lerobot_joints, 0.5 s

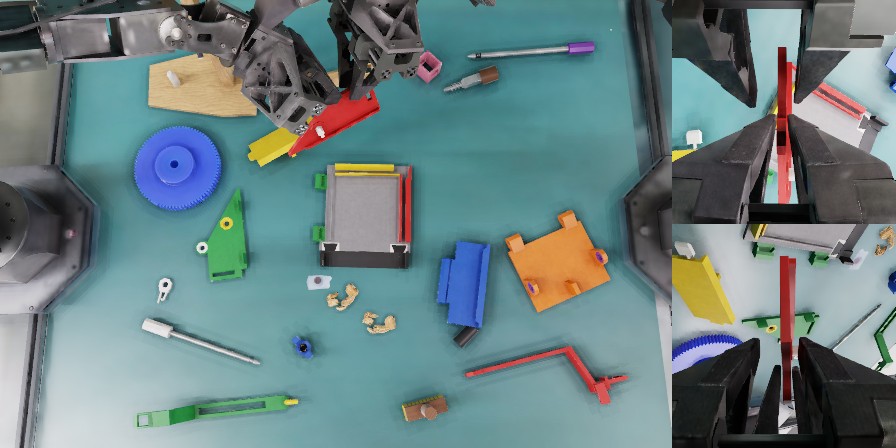R joints -29 29 -19 29 84 127, 150 2 174, -44 24 -87, -86 -37 34, 21. L joints 23 0 27 -30 28 16, 137 26 180, 0 -67 -75, -86 -38 34, 5. Camera -156 -7 792, 22 4 -97, 0 -100 -5
{"right_j1.pos": -29.0, "right_j2.pos": 28.7, "right_j3.pos": -18.8, "right_j4.pos": 29.2, "right_j5.pos": 84.3, "right_j6.pos": 127.4, "right_grip.pos": 29, "left_j1.pos": 23.2, "left_j2.pos": 0.3, "left_j3.pos": 26.8, "left_j4.pos": -29.9, "left_j5.pos": 28.4, "left_j6.pos": 16.2, "left_grip.pos": 6}

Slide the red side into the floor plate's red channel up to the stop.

{"right_j1.pos": -28.5, "right_j2.pos": 29.1, "right_j3.pos": -18.5, "right_j4.pos": 29.1, "right_j5.pos": 84.4, "right_j6.pos": 126.9, "right_grip.pos": 28, "left_j1.pos": 23.2, "left_j2.pos": 0.3, "left_j3.pos": 26.8, "left_j4.pos": -29.9, "left_j5.pos": 28.4, "left_j6.pos": 16.2, "left_grip.pos": 0}
